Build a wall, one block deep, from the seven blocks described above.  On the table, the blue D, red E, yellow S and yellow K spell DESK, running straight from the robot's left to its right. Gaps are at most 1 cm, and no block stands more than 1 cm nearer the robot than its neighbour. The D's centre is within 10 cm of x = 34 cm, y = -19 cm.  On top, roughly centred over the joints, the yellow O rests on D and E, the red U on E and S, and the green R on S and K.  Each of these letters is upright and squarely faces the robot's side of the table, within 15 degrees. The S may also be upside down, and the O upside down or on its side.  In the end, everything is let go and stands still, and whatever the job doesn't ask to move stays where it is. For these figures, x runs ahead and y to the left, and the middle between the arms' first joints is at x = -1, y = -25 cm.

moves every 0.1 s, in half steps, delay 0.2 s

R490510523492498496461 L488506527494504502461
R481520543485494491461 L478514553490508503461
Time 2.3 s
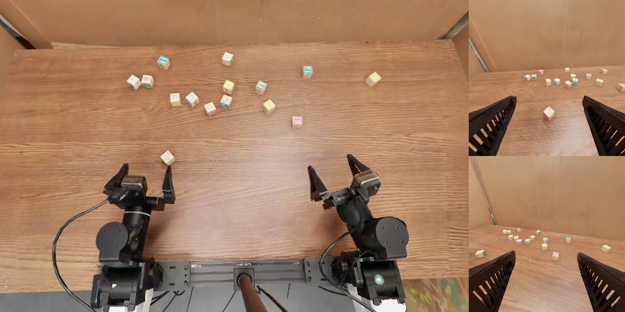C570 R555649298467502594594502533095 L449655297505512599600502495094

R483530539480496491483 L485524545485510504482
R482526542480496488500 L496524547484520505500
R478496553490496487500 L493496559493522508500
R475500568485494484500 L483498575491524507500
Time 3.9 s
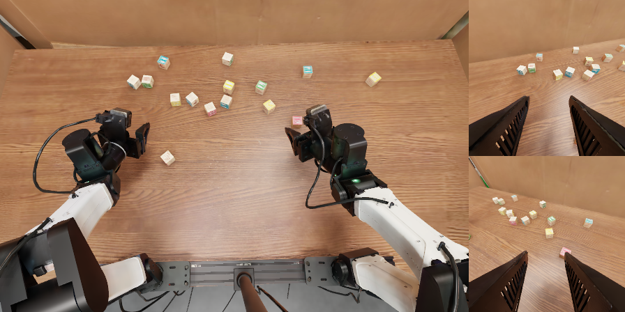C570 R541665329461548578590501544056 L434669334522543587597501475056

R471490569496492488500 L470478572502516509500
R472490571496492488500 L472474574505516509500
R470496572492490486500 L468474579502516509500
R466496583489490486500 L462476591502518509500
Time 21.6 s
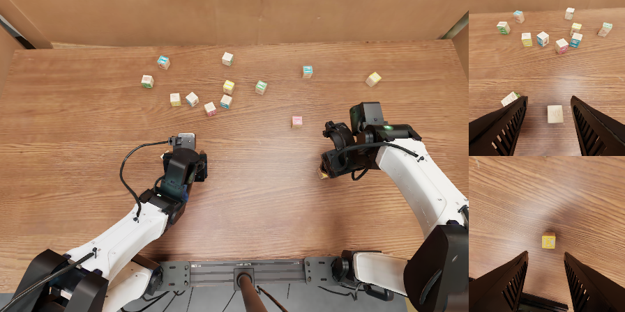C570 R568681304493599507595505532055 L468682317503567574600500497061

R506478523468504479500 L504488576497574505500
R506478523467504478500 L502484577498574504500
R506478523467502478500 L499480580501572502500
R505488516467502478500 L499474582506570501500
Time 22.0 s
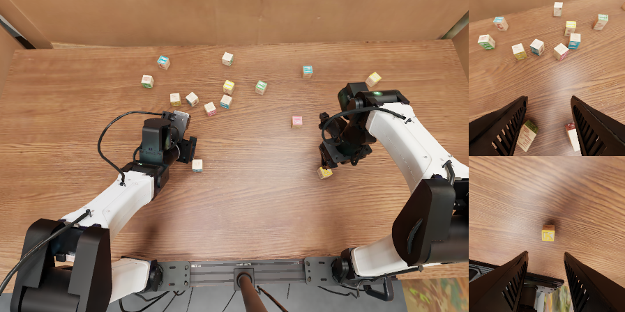C570 R568677305500599484595505531055 L464683330519573566596502471061

R506496511467502478500 L496468582507568499500
R506502508478502482500 L502470560510554500500
R505522503483500485500 L498466562513552500500
R506536495483500485500 L494466566510552500500
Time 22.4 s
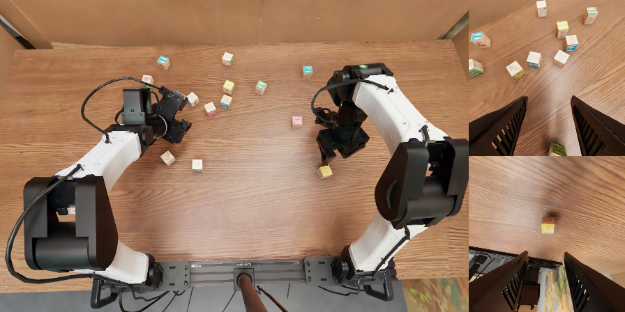C570 R568676306507593463596505529055 L460681342534577554584501445061

R505536491483498485500 L489468567512544498500
R504544486487498487500 L485464571514546499500
R506548482490498487500 L485464571510550500500
R507544479490498490500 L485468565512542498500
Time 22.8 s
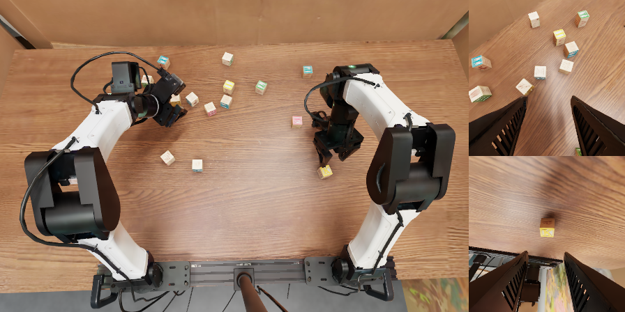C570 R568681306509589455596504528055 L458678352543578545571501429061

R507530479490498490500 L480478565514544499500
R507516487493498491500 L479486560509550498500
R505508491495498491500 L481512556509546498500
R505508491495498491500 L485534542512536496500
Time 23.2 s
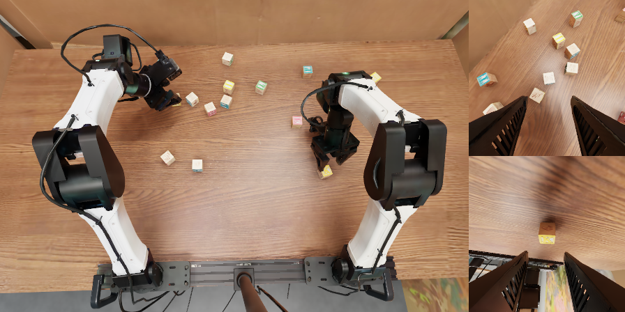C570 R568686305510588453596504528055 L455675361549581533555500417061

R505508491495498491500 L491540525508528494500
R505508491495498491500 L496524514507518492500
R504508492497498492500 L497516510508512491500
R503506495496500495500 L498512504505506491500
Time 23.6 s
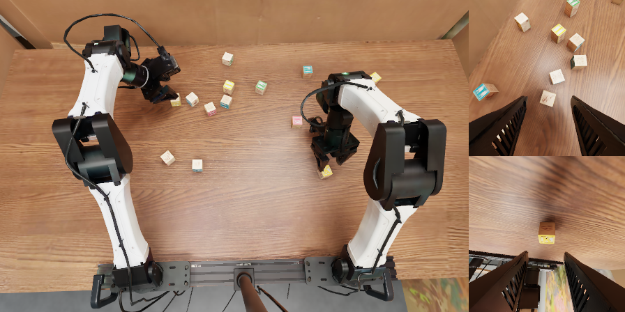C570 R568686304511587453596503528055 L453681367553582523541500409061

R503504498 L498518504504504489500
L497524500501504489500
L499530493498504488500
L498536491497502490500
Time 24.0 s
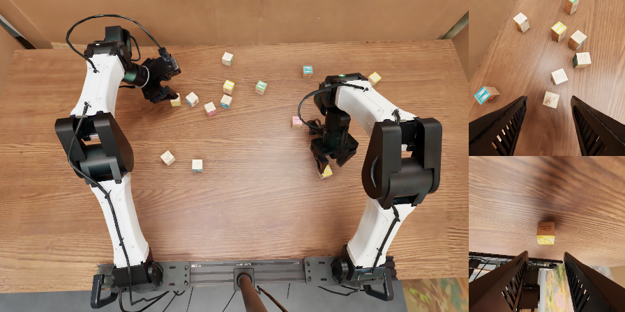C570 R569687303514586451596501529055 L453682368553581524538503408061

L500538490496502488500
L500534490496502488500
L499528493497502490500
L498522494497502490500
